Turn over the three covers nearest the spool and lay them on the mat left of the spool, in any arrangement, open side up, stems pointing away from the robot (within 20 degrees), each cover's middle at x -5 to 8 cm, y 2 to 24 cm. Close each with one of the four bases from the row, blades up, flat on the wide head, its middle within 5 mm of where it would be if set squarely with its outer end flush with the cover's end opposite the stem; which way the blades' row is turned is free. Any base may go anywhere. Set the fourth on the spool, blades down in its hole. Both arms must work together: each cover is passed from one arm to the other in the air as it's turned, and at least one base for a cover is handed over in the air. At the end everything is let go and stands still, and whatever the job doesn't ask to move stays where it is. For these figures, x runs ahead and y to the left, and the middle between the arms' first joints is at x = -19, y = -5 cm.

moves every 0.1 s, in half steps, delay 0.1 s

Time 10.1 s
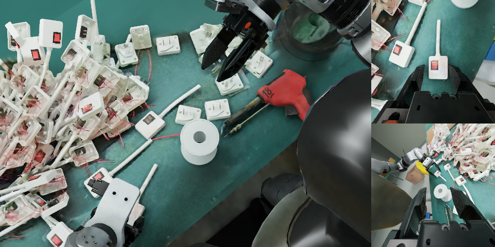C570 R512649326439533428453559566047e570631331 L478686276524585546586504449048e486643219

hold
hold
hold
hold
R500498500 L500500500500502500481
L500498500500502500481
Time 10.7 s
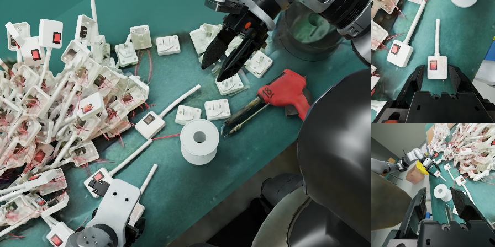C570 R512649326439533428453558566047e570631331 L478686276525585546586503449044e486644219

R490502493 L500498500500502500489
R481504486498502499500 L500498500500500500495
R478506483 L500500500500500500495
R476504482498502496500e489496502 L498490499500500500495
R474504481496502495500e486494502 L498482499500500500505
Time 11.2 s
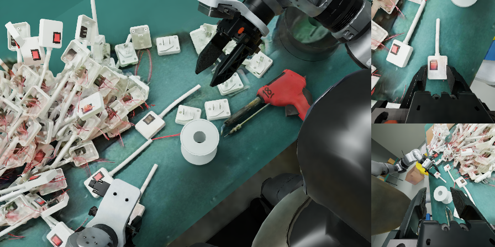C570 R509649324438533429454559567047e568632330 L478686276525585546586503448035e486643219

R474506478494500495500 L499474502
R483510482494502495500 L502476504
R482508484495502494500 L502474504
R479508482493502492500 L499470504
R472506477492502494500 L499466504
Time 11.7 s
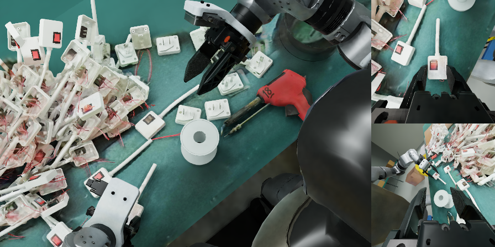C570 R504650321438533429457562566047e565632330 L478683276525586545586502449035e485642218

R481506486494502495500 L499472504
R481504486494504495500 L499472504506502502500
R479504484493504492500 L497470508509502502500
R474504478492504491500 L495466506512504504500
R481504486493502492500 L496474505508504503500e494484491
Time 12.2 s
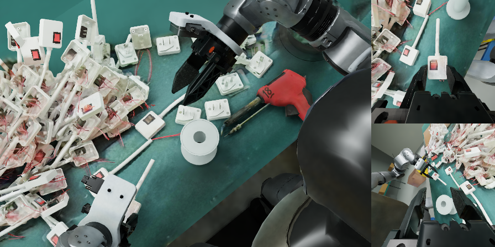C570 R499652317438533429462566564047e560634329 L477677276524585547586504448035e484641218

R482504484492502494500 L494474505511504506500e497484488
R480506483493504492500 L493472510515504506500
R475508476490504493500 L490468513522506507500
R482504484494502495500 L492472511518504506500
R482504484493502492500 L489474512520504507500
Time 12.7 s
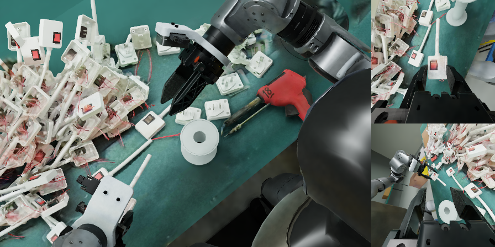C570 R495653313438533429467571562047e555635327 L475672277523581554583512446035e484639216

R480506483493504492500 L483476512522504507500
R478506476492504491500 L480476513526506509500
R480508480492504491500e485496496 L479476514527506510500
R484508481492502491500e488494499 L482478514527506510500
R486506479492500494500 L483480512527506510500
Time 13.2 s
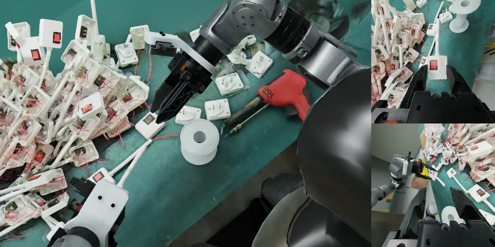C570 R490654310437533430473576560047e551636325 L472669280521573566580526445035e486641215

R487506480494500495500 L486484509522504507500
R489506482495500496500 L490484510520504507500
R489504484495500496500 L493484510520504507500
R490502483495500496500 L493484512521504506500
R491504486496500495500 L493484510521504506500
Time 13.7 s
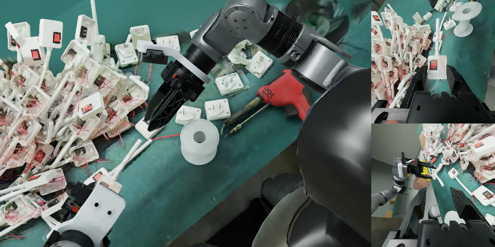C570 R488655307437533430477579557047e549636324 L470667282519563575575539447035e488643215

R494500488e499494504 L494488508515502504500
R494502488e501492506 L497488508514502505500
R495504484496498499500 L500488510513502502500
R493504480 L500488510515502504500
R493504482 L500488510515502504500
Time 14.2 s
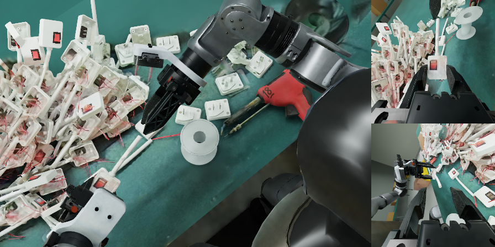C570 R486656306436532430479580556047e548635324 L469665284520556580572547449035e490645216

R495506486 L501488508514502505500
R496506485 L501488508512500504500
R496506485 L503490510510500503500
R495506484 L504492508508500503500
R495506486 L505494506506502502500
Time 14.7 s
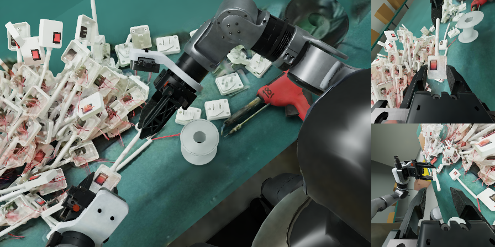C570 R485656304436532430479580556047e547635323 L470664286519550584571552453035e491646217

R495506486e500494503 L507494508
R495508486e499494504 L508492509
R496504485 L508494509
R496502485 L507494508
R498500489 L505494506
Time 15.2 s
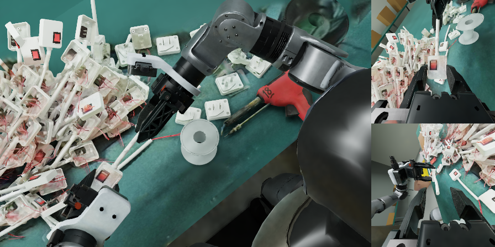C570 R484658303436532430480580556047e547635323 L471663287519549585570553453035e491647217

R498498489 L505496504
R500498490 L505496504
R499498492 L505496504
R500500493 L505496504
R501500496
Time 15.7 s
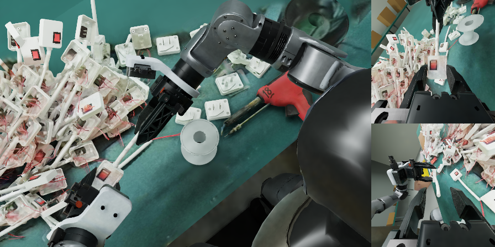C570 R484658302437532430479581556047e547635323 L471663287519549585570554453035e491647217

hold
hold
hold
hold
R500500500500500497460
R500498500500500497460
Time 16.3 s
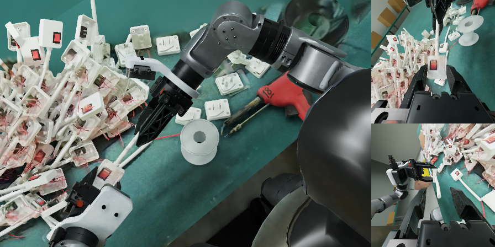C570 R484658302437532429479581555040e547635323 L471663287520549585570554453035e491647217

R500500500500500497468
R500500500500502500487
hold
hold
hold
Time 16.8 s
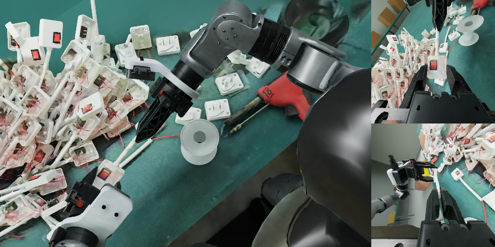C570 R484657301437532429479581555005e547635323 L471663287519549585570554453035e491647217

hold
L500500500500500500530
L498500499500500500530
R500498500527482530496 L500500500500500500519
R500498500557464560496 L500502500503502500500
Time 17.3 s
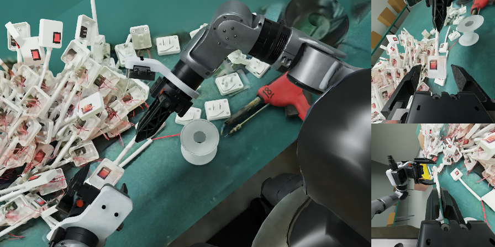C570 R483657302437532429478580556005e547635323 L471663287519549585570554453062e491647217

R501504498582454581496 L500502500504502498500
R502506491585448586496 L500504500505504496500
R502502491587448588496 L501504498506506495500
R502502494587448588496 L502500501510508493500
R504502495588448589496 L503500500513508492500
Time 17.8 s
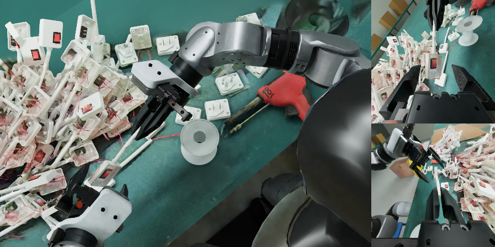C570 R480658305440534428428514568005e552636325 L471663287522546586569555453063e491648218

R502504497588448589496 L503500500514508491500
R503508500587450588496e488512486 L504500501514510491500
R504508498585450586496e478506486 L503498502514510491500
R503506502587452588496 L503500500513510492500
R505508506587452588496 L503500500513508492500
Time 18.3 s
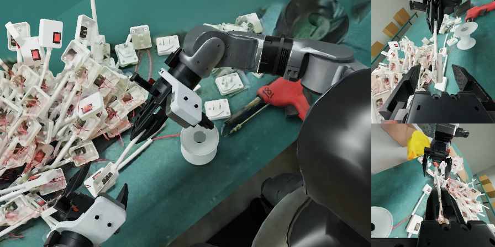C570 R476654306441539429430431520005e551638324 L472664288530537588569556453063e491649220

R507508500586450585496 L503500500510506493500
R514514498584448581496 L504498501510506493500
R514518501586450579496 L503498500509506494500
R511516506589452582496 L502498501508504496500e491492498
R505510504562468554496 Le492490494
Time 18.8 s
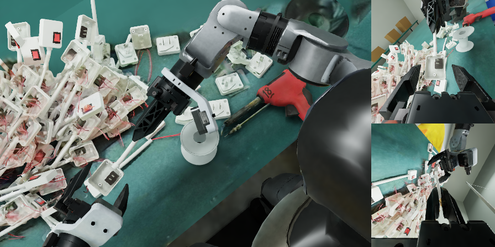C570 R476650304438541433493412453005e547631325 L472664288535530589569556454063e490650223

R500506500531484526496
R498506499508496506496
R498504503
R498504503
R499504502
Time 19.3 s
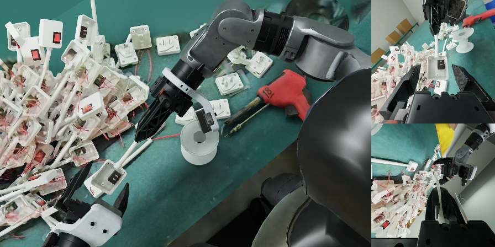C570 R477649303437543435514424437005e548631326 L472664288536528589569557454063e489649222

hold
hold
hold
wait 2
L500500500500500500465
L500500500500500500465
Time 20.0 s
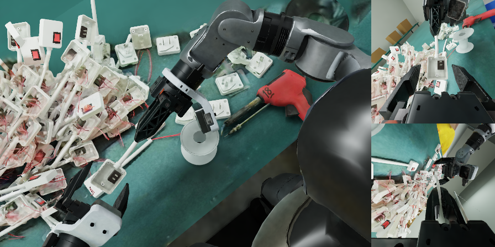C570 R477650304437543435513424436005e549631326 L472664288536528589569556454057e489649222

L500500500500500500478
L500500500498500499495
L500500500500500500495
L500500500500500500495
R500500500498500499540 L500500500500500500505
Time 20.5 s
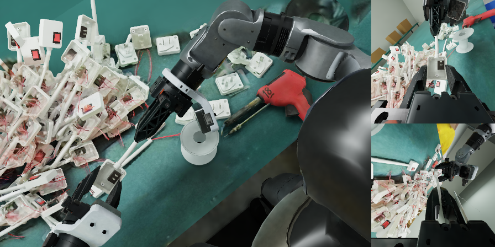C570 R477650303437543435514424436005e549631326 L472664288536528589569556454035e489649222

R500498500498500499540 L500498500
R508494509500500500532 L500504493496490495500
R515490516500500500512 L499508484493480490500
R518486519 L499504484494478491500
R518484516 L495502486495478494500
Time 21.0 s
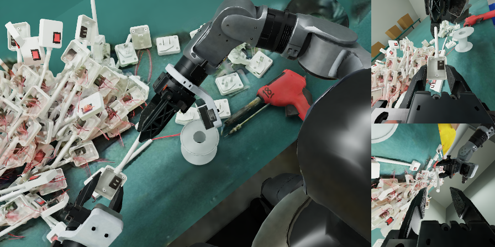C570 R479650306437544436512424436046e550630327 L473665286531530590575551458035e492649219

R518482519 L495504486493476492500
R520482523 L495508484493476492500
R515484516 L496504489496482495500
R515488516 L495504486494480495500
R517490518 L496508482493476492500
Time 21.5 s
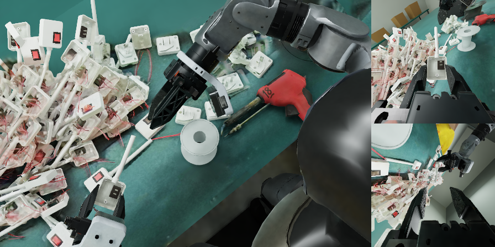C570 R483648310437543435512423437046e553629329 L472667283518532593585543468035e498648213

R518492523 L497508480492476491500
R520494523503500502500 L494508481492472491500
R519494524 L494510475488468489500
R517494520 L494508481492474491500
R514498518503502502500 L496508479492474491500
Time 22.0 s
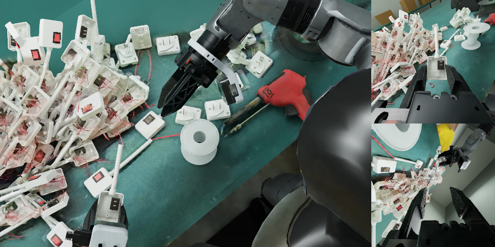C570 R487646314437543436513424436046e557627331 L472669278502538592593533484035e504646209

R516498519 L495510476491470488500
R512498517e517486508 L498510479491474488500
R512498517503502502500e515484506 L496508479491472488500
R511498516 L495510476491470488500
R507494510502502504500 L498510479493474490500
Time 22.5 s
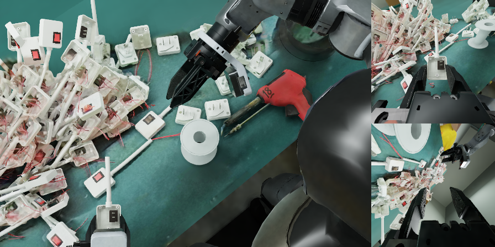C570 R490647318436544438513426434046e560625332 L471672274487545588597524502035e510645206

R507494510 L498510479491474488500
R509496514 L498512476490470487500
R506496512503502502500 L500510477491474488500
R506498512 L500512477491474488500
R506500509 L498514476490472487500
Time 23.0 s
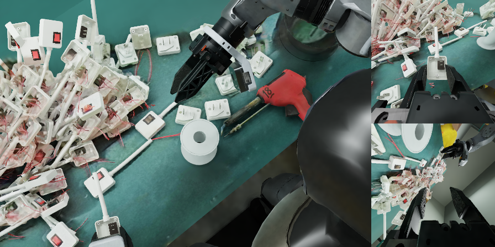C570 R492646320435544438514427433046e562624333 L471674270475553581597515521035e515644205

R504500511 L500514477490474490500
R504500508 L498514479490476490500
R504500508 L500514480492478491500
R501498508 L500514480491478488500
R502500507 L501510486493482492500
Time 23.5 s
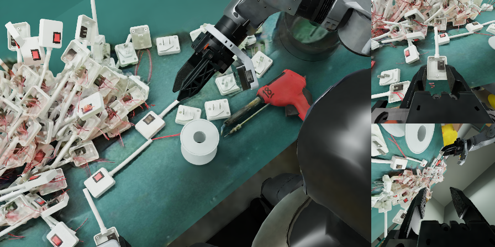C570 R493646321435544439514427433046e563624333 L470677267465561572592508538035e517644206

R501500506e506490502 L500510490494486495500
R501500506e506490502 L502512491495488496500
R499498502 L500512493496488495500
R497496500 L504514495496490495500
R498496503 L504508498497494498500
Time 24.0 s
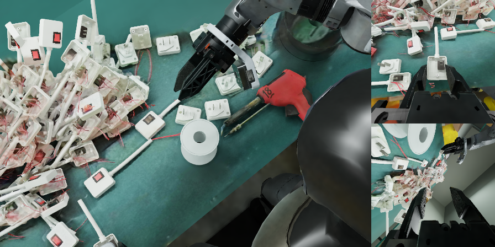C570 R493646321435545439513428432046e563623333 L470680265461565565588506547035e518646207

R498496503 L504508501
L502508501e499494494
L502510501e499492494
L501512498
L504512498
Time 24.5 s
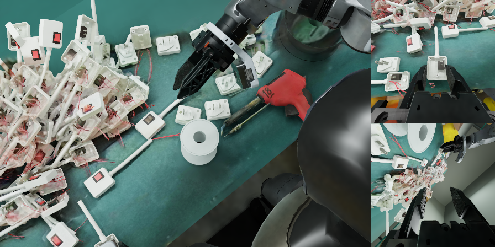C570 R493646321434544439513428432046e563623333 L470682265460566564587506549035e518646207

L502512497
L502514497
L501514496
L499512494
L499512494
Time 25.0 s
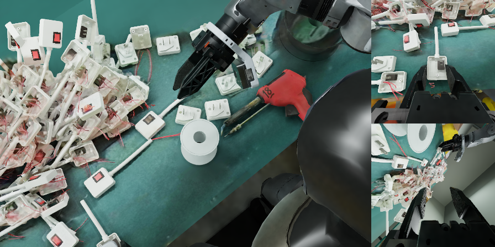C570 R493646321434544439513428432046e563623333 L470684266461566564587504548035e518646207

L501512496
L501512496
L501510496
L501506496
L502504497
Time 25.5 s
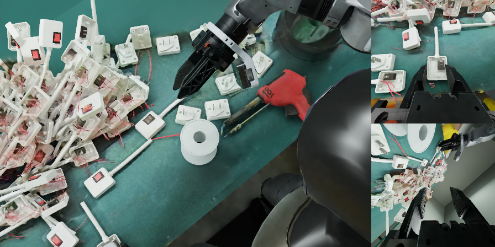C570 R493646321434544439513428432046e563623333 L470685265461566564587505549035e518646207

L502504497
L501502498
L500502497
hold
hold
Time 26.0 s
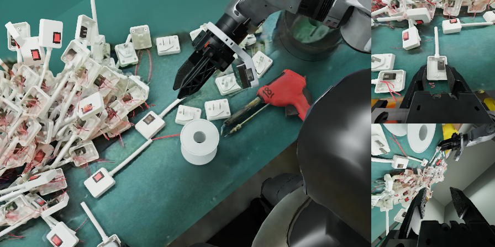C570 R493646321434544439513428432046e563623333 L470686265460566564587505549035e519646207

hold
hold
L501500498500500500514
L501500498500500500512
L502482501500500500508
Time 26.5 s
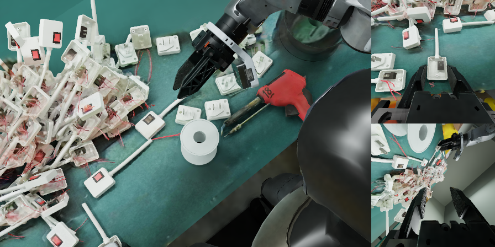C570 R493646321434544439513428432046e563623333 L470686265460566563587506549042e518646207

L500464503
L498454513496514502500
L496458522490530503500
L497470528487538500500
L497478530487536500500
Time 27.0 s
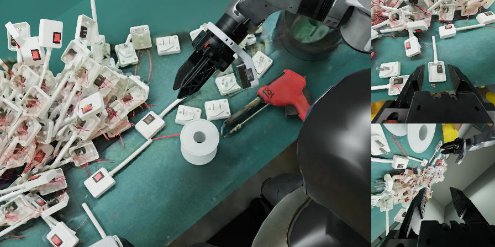C570 R493646321434544439513428432046e563623333 L469680266466569564592509539046e513644206

L498486526490528500500
L496492525490528500500
L498496526490528497500
L495498524488526499500
L496500525488526499500e441474516
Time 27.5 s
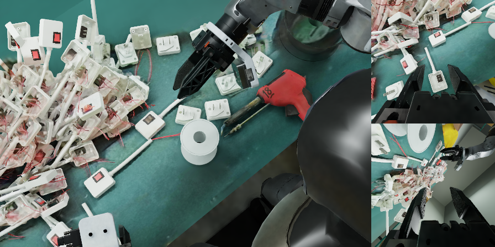C570 R493646321434544439513428432046e563623333 L469677272481574565598513514046e498641207

L495500526487528498500
L492498527488528499500
L492498527490526500500
L492500527490528500500
L490498527489526502500
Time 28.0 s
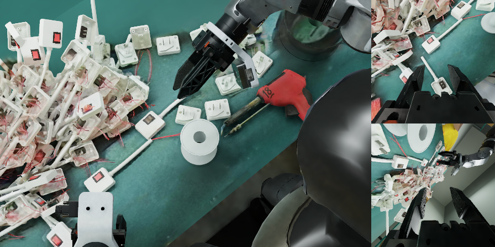C570 R493646321434544439513428432046e563623333 L469676276495580560599513490046e486636212

L486498525489526502500
L486498525488528503500
L485498524488526503500
L484500521488524503500
L484502518488524503500
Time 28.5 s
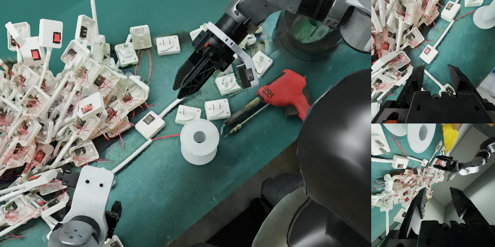C570 R493646321434544439513428432046e563623333 L468676282508584554594512467046e477631219

L482500517489522504500
L483498512492516504500
L484496511492516504500
L482494514492518507500
L481492516492518507500
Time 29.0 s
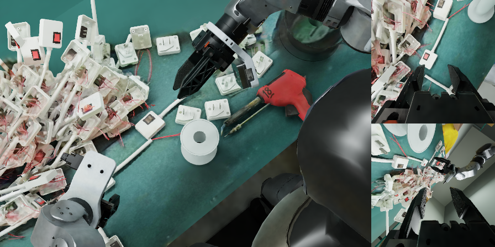C570 R493646321434544439513428432046e563623333 L468677285517588545586509450046e473630226

L480494513494516505500
L484494511496510505500
L484494511496512505500
L483490512496514505500
L482490517496516505500
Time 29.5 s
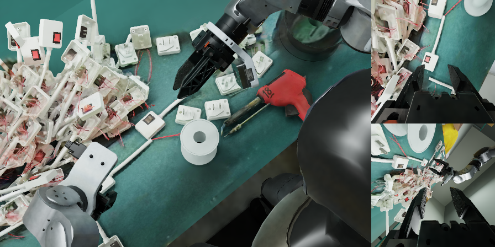C570 R493646321434544439513428432046e563623333 L467677286522590537579507439046e471629231

L482492514496514505500
L483492512496512505500
L483490512496516505500
L484492515494522505500
L484492515494524505500
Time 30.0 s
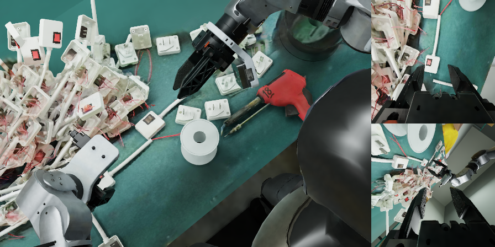C570 R493646321434544439513428432046e563623333 L466678287526592529569504428046e470629236

L484494511495516506500
L484496505496516505500
L485496506495520504500
L486492509498514503500
L484492508499504504500e494482511
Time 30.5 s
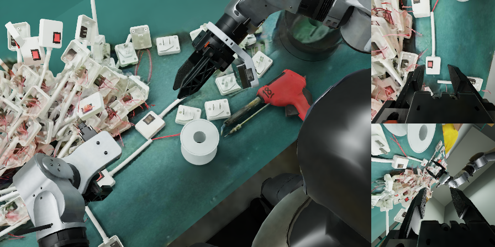C570 R493646321434544439513428432046e563623333 L465679288529594519555499417046e469630241

L486488509e495480504
L488486509506496502500
L490486510506496502500
L487484510506496502500
L492486511
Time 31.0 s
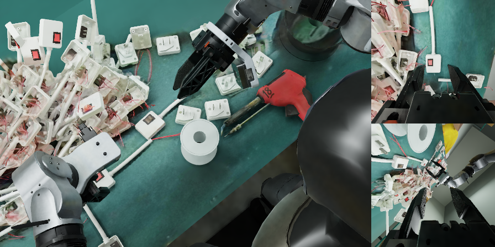C570 R493646321434544439513428432046e563623333 L464679287528595516554499416046e468628242

L494490508
L496494505
L498496503
L499498502
hold
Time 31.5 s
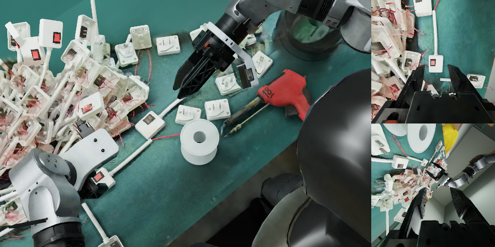C570 R493646321434544439513428432046e563623333 L463678288528594518554500416046e468628242

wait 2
L498508499
L498514499
L501518498
L504522498
L505522496
L505522496
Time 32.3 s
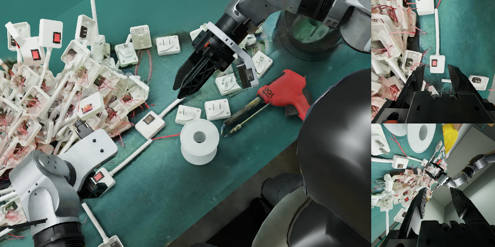C570 R493646321434544439513428432046e563623333 L463680289527594520555501417046e468628242

L504520495
L502518497
L502518497
L504520495e499496504
L504520495e498496503
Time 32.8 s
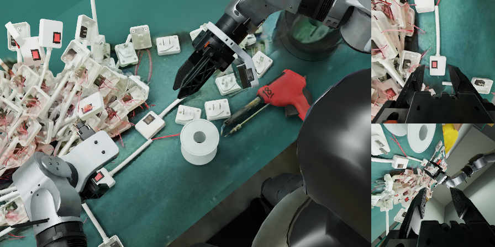C570 R493646321434544439513428432046e563623333 L463682289527594520555502417046e469629243

L505518494
L505516496
L506514499
L507516498
L507518498
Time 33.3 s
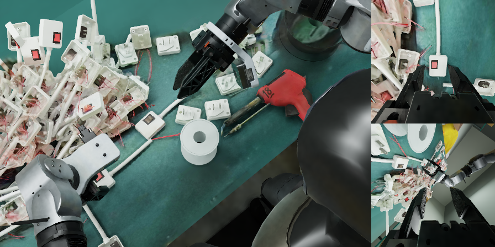C570 R493646321434544439513428432046e563623333 L463685289527594520555502417046e469629243

L505514496
L505510496
L504508495
L504508495
L504508495
L505506496
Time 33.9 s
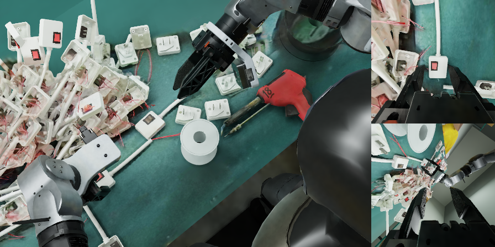C570 R493646321434544439513428432046e563623333 L463686289527594520555501417046e469630244

L504504498
hold
hold
hold
L500500500500500500481
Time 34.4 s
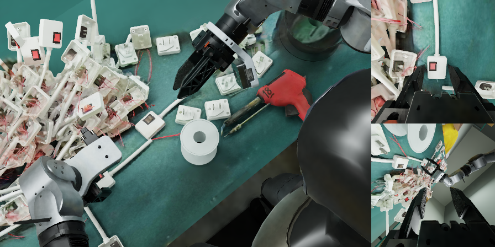C570 R493646321434544439513428432046e563623333 L463687288528594519555500417046e469630244

L500500500501502498481
L500500500501502498489
L500500500500500500493
L500488500500498500493
L498476499500498500493
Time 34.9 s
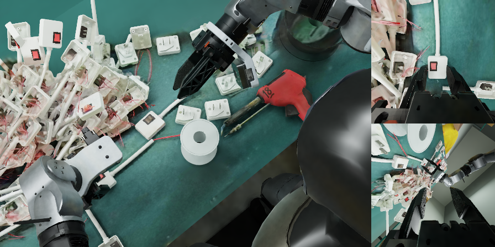C570 R493646321434544439513428432046e563623333 L463687288528594519554501416035e469630243

L500476500
L501470506
L501464508
L500464507
R498500496 L504462508516498499490
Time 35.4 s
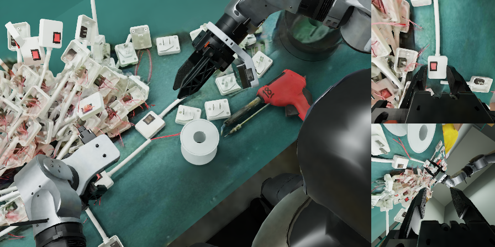C570 R493646321434544439513428432046e563623333 L463683287527595518555500417035e468628242

R495502494 L506460509527496498490
R493502492 L506462509530496497490
R491500488499500502500 L514462515535496496490
R490500487 L515460516540496497490
R491498488 L514462515537496498490
